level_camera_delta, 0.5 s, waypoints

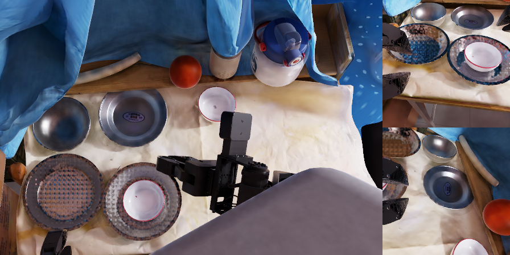R -53 821 230, -58 69 43, 80 57 17, 21. L -242 815 64, -3 78 62, 9 62 -78, 31. Camera 887, 0 94 34, 100 0 0

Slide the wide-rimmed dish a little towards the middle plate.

R510513552485538538501 L500500500500500500499
